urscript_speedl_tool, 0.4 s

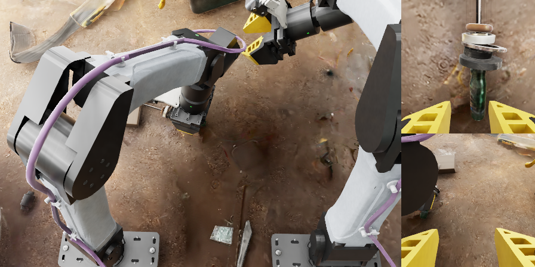R 64 520 400, -83 54 9, 11 1 99, 50. L -63 644 290, -18 98 3, 30 3 95, 32. Camera 683, -6 93 36, 100 6 0

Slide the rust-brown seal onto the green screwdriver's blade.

speedl(in_tool([0.000, 0.000, 0.000, 0.00, 0.00, 0.00]), a=5) # right
rq_move(117) # right
speedl(in_tool([0.056, -0.073, -0.094, -0.09, 0.46, 0.25]), a=5) # left
rq_move(169) # left
